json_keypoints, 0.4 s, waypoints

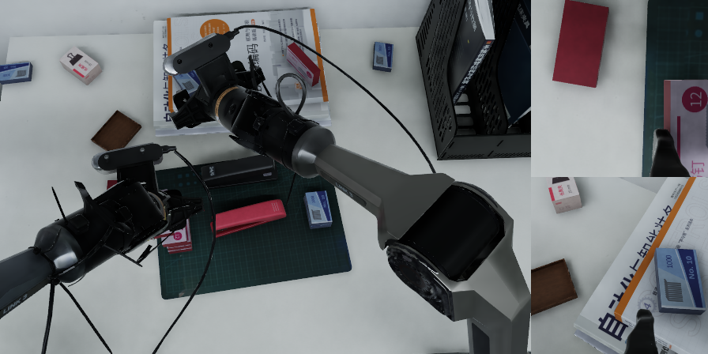R 439 68 141, 64 39 -67, 52 -86 0, 61. L 254 135 97, 34 6 -94, 16 -99 -1, 36. Camera -3 -10 854, 38 -2 -93, -3 -100 0
{"right": {"points": [361.9, 21.5, 221.2, 417.6, 102.4, 141.3, 459.4, 33.2, 141.3]}, "left": {"points": [213.8, 127.7, 209.7, 258.9, 107.1, 96.9, 250.0, 162.7, 97.2]}}

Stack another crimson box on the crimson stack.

{"right": {"points": [362.0, 21.5, 221.4, 418.0, 101.7, 141.4, 459.1, 33.9, 141.4]}, "left": {"points": [215.4, 117.1, 214.8, 258.7, 97.7, 101.8, 251.6, 147.7, 101.7]}}
